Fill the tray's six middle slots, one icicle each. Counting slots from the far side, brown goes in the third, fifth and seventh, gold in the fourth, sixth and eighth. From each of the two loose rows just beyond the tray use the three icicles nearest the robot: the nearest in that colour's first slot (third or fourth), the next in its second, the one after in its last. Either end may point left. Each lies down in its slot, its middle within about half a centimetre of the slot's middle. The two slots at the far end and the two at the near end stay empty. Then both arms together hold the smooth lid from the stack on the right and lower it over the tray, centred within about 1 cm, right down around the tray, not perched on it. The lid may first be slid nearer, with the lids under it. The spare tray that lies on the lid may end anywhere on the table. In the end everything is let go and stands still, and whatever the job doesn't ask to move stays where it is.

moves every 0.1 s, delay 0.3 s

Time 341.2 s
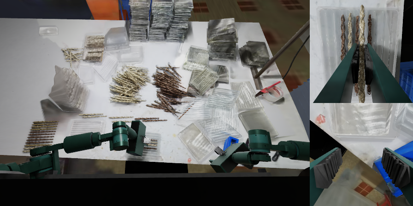C563 R573699272491599512580500560060e650620268 L484708291527596496489499401008e398632268 E500563

L501505500
L500504500
L500503500
L500502500500500500514
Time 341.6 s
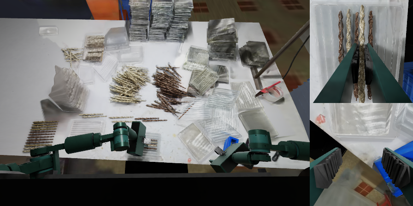C563 R573699272491599512580500560060e650620268 L484711292527596496489499401008e399632268 E500563

L500501499500500500509
hold
hold
hold
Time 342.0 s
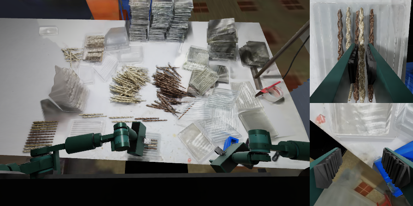C563 R573699272491599512580500560060e650620268 L484712291527596496489499401018e399632268 E500563

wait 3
L500488500
L500476500
L481476513500498500500
L462479526500496500500
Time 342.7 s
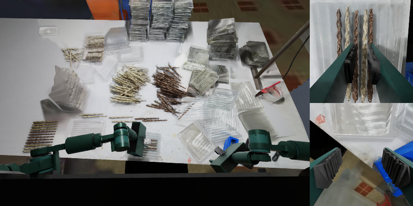C563 R573699272491599512580500560060e650620268 L484710291527596496488499401018e397632268 E500563

L458487536500496501500
L461493543500496500500
L464496547500496500500
L465499548500496500500
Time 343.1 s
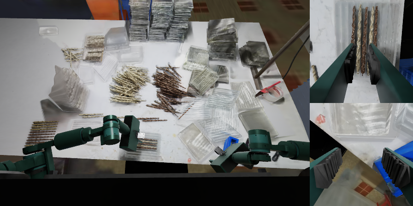C563 R573699272491599512580500560060e650620268 L473700300528596497493499400018e389631272 E500563

L468503552501496500500
L470506557500496500500
L484512531
L497518504
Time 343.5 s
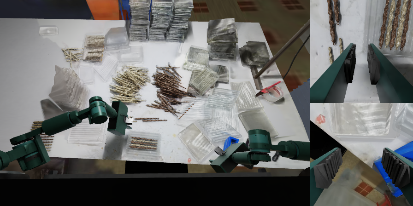C563 R573699272491599512580500560060e650620268 L458700321528596499498500400018e381628280 E500563

L501516495
L500511497
L500506499
hold
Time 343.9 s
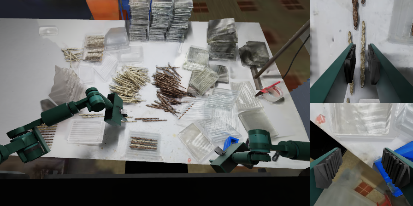C563 R573699272491599512580500560060e650620268 L453706329528596499501499400018e379626284 E500563

hold
hold
L499506500
L499512500
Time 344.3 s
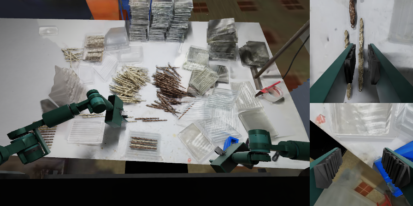C563 R573699272491599512580500560060e650620268 L453707328528596499501499400018e380627283 E500563

L500514500
L500515500
L500511500
L500507500
L500506500
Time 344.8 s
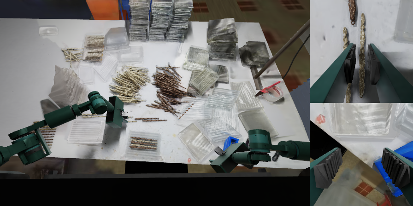C563 R573699272491599512580500560060e650620268 L453713329528596500501499400018e381627283 E500563

L500505500
L500504500
L500503500
L500502500500501500483
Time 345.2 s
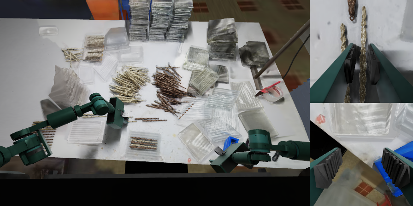C563 R573699272491599512580500560060e650620268 L453715329528596500501499400018e382627282 E500563

L500501499500501500483
L500500499500500500492
L500501500500500500493
L500501500500500500493
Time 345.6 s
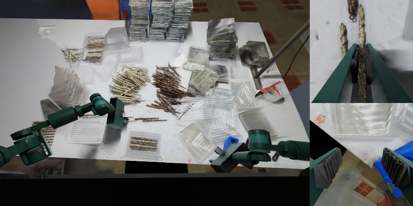C563 R573699272491599512580500560060e650620268 L453716329528596500500500400009e382627282 E500563

L500488500
L500476500
L505468487500501501493
L510463474500502501493
L518472463500503500493
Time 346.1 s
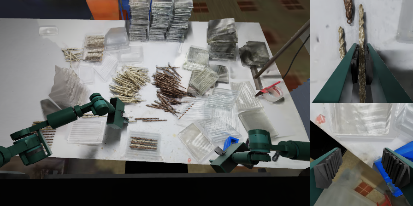C563 R573699272491599512580500560060e650620268 L454711328528596499499499400009e381627282 E500563

L523483457501503500493
L526490454500503500493
L529492454500503500493
L531495454500503500493
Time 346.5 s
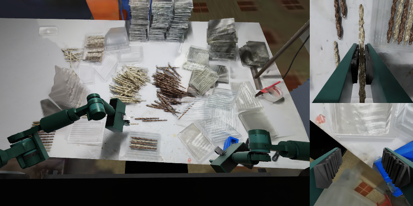C563 R573699272491599512580500560060e650620268 L461699314527596499496500400009e381629278 E500563

L532497454500503500493
L534501458500503500493
L538505462500503499493
L522512479e518503485
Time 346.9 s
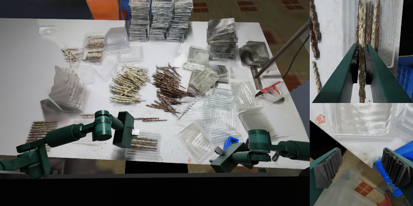C563 R573699272491599512580500560060e650620268 L474696294527596497491500400009e389632270 E500563

L505518495e505502491
L499516500
L500511500
L500505500
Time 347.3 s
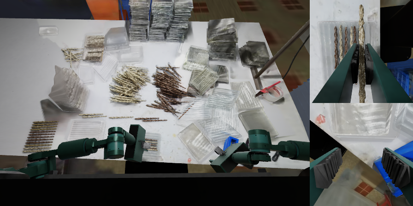C563 R573699272491599512580500560060e650620268 L484701284528596496489500401009e397633264 E500563

hold
hold
hold
L499506501
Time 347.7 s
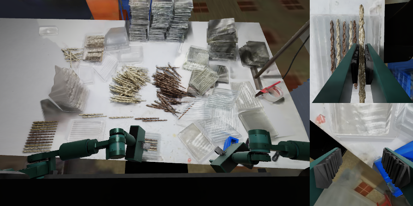C563 R573699272491599512580500560060e650620268 L484703284528596497489499401009e397634263 E500563

L499512503
L499513502
L499512500
L500509500
L500506500
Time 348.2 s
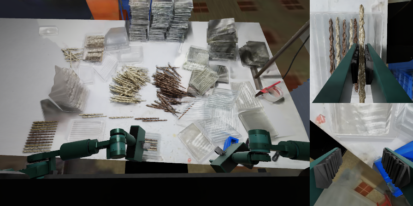C563 R573699272491599512580500560060e650620268 L484707285528596497489500401009e397634263 E500563

L500505500
L500505500
L500504500
L500503500
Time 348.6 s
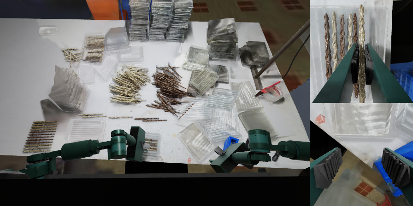C563 R573699272491599512580500560060e650620268 L483710285528596497489500401009e397634263 E500563

L500502500500501501514
L500501500500501501509
hold
hold
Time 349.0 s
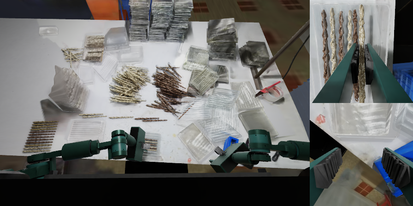C563 R573699272491599512580500560060e650620268 L483712285527596497489500401013e397634263 E500563

hold
hold
hold
hold
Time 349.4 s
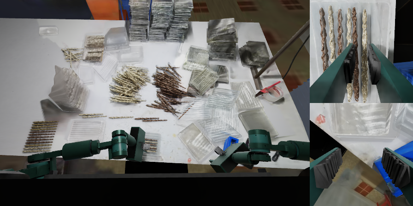C563 R573699272491599512580500560060e650620268 L483712285527596497489500401018e397634263 E500563

L500488500
L500476499
L515466509501492493483
L530459519502485487483
L542468526503484485492
L550479531504484485500
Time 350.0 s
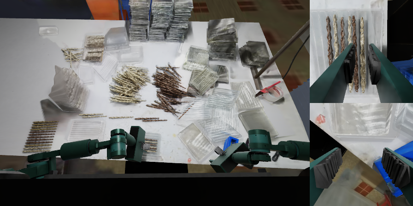C563 R573699272491599512580500560060e650620268 L485702286531595498493501400009e398634263 E500563

L553485532504484486500
L554488533503484485500
L554492533503484485500e528494502
L554495533503484485500e532492503
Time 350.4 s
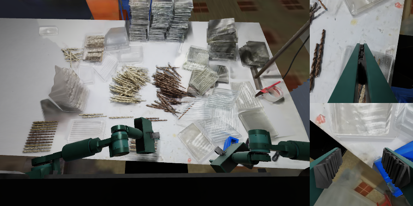C563 R573699272491599512580500560060e650620268 L506692299550586513519504402000e405633260 E500563

L555498533504485485500
L555502532504485486500
L531509517503492492500
L509515502e506496509
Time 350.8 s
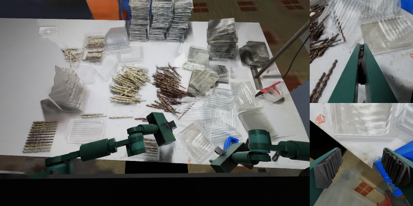C563 R573699272491599512580500560060e650620268 L529690314562572532544501410000e418630260 E500563

L500516500e498499514
L499511502
L500505501
hold
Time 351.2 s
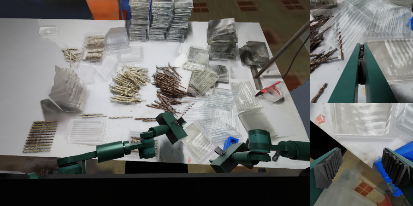C563 R573699272491599512580500560060e650620268 L537695318564566538551500414000e427627259 E500563

hold
hold
R499510502 L502509498
R499518503 L504518497
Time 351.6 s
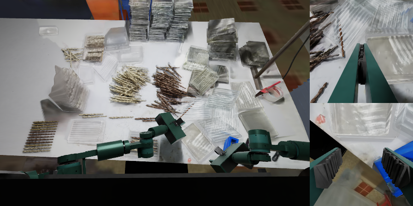C563 R573699272491599512580500560060e650620268 L537697319564566538551500414000e428626261 E500563

R500522502 L503522498
R499524500 L501522500
R499521500 L500519501
R500517500 L500516501
R500512499 L500512501
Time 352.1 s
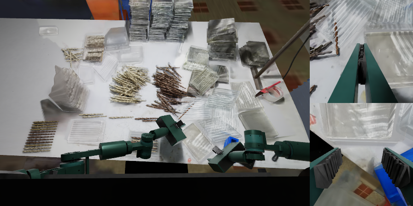C563 R573708274491599513580499560060e649621267 L538705318565566538552499415000e431623264 E500563

R500508499 L500509501
R498504502 L501505499
R496501505 L503502496
R495501506 L503502495
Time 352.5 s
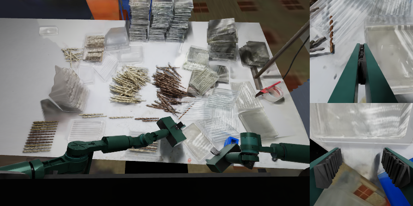C563 R573713274491599512580499560060e648622266 L540709318565565539552499414000e436619268 E500563

R496501505e497500508 L503502494
R496500506e498499508 L503501494
R495499507 L502502494
R496500505 L501502495
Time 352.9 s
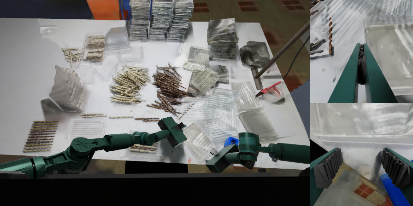C563 R573714273493599511581500559060e647622266 L541709318565564540551502414000e438618270 E500563

R497500504 L500502496
R497500504 L500502496
R497500504 L500502497
R497499504 L500502497
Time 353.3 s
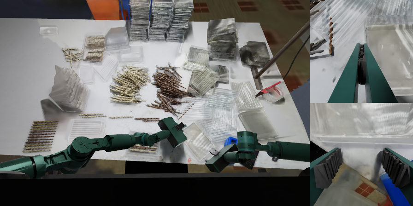C563 R573714273493599510581500558060e646622268 L541709318565564541552502415000e438618270 E500563

R497499504 L500503496
R497500504 L500503496
R497500504 L500502497
R497500504 L500502496
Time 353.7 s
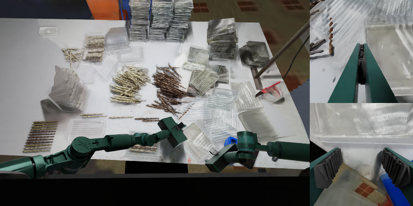C563 R573714273493599510581500558060e646622268 L540709318565564541552502415000e438618270 E500563

R497500504 L500503496
R498500504 L500503497
R497500504 L500502496
R497500503 L500502496
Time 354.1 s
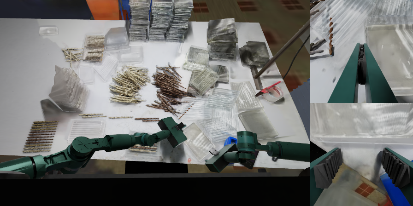C563 R573715273493599510581500558060e646622268 L540709318565564541552502415000e438618270 E500563

R498500503 L500502496
R497499504 L500502496
R497499504 L500503497
R497500504 L500503497
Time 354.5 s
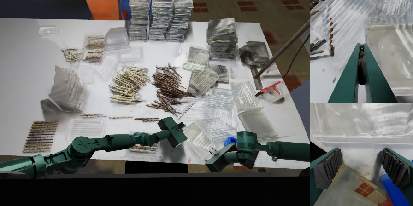C563 R573715273493599510581500558060e646622268 L540709318565564541552502415000e438617270 E500563

R498500504 L500502496
R498500503 L499503496
R497500503 L500503496
R497500504 L500502496
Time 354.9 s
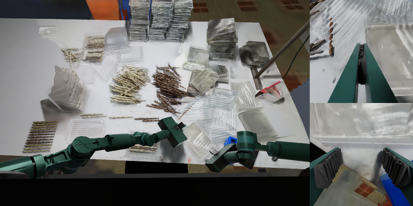C563 R573715274493599510581499559060e646622268 L540709318565564541552502415000e438617270 E500563

R498500503 L500502496
R498500503 L500503496
R497500504 L500503496
R497500504 L500502496
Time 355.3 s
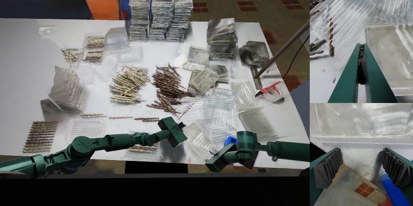C563 R573715274493599510581499559060e646622268 L540709318565564541552502415000e438617270 E500563

R498500503 L500502496
R498499503 L499503497
R497499504 L499503497
R498500503 L500503496
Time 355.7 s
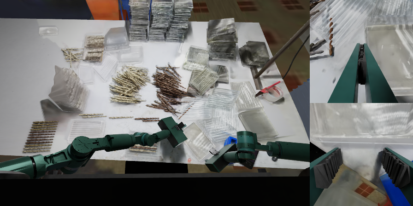C563 R573715274494599510581499559060e646622268 L540709318565564541552502415000e438617270 E500563

R497500503 L500502496
R497500504 L500502496
R497500503 L500503496
R497500503 L500502496
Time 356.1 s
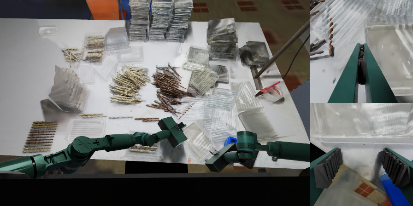C563 R573715274494599510581499559060e646622268 L541709318565564541552502415000e438617270 E500563

R498499503 L500502496
R497499503 L500503497
R497500503 L500503496
R497500503 L500502496
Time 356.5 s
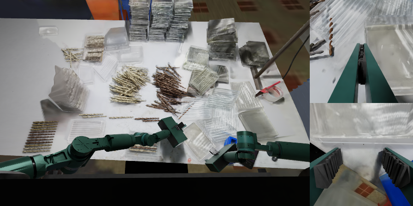C563 R573715274494599510581499559060e646622268 L541709318565564541552502415000e438617270 E500563

R497500503 L499502497
R497500503 L500503496
R498499503 L500503496
R498499503 L500502496
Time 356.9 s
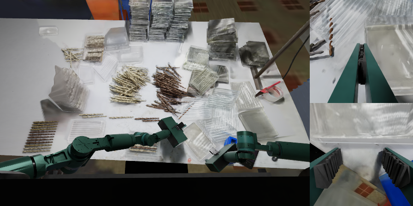C563 R573715274494599510581499559060e646622268 L541709318565564541552502415000e438617270 E500563

R497500503 L499502496
R497500503 L500503496
R497500503 L500503496
R497500503 L500502496
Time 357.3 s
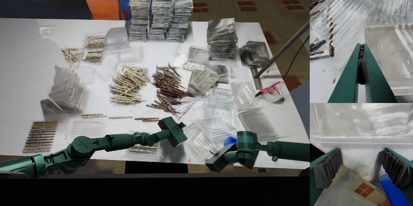C563 R573715274494599510581499559060e646622268 L541709318565564541552502415000e438617270 E500563

R497499503 L500502497
R497499503 L500503496
R497500503 L500503496
R497500502 L499502496
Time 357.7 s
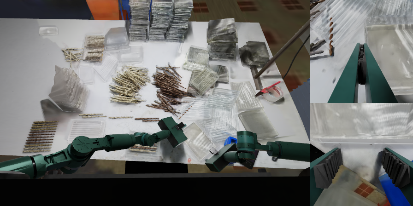C563 R573715274494599510581499559060e646622268 L541709318565564541552502415000e438617270 E500563

R497499502 L499502496
R497499503 L500503496
R497500503 L500503496
R497500502 L500503496
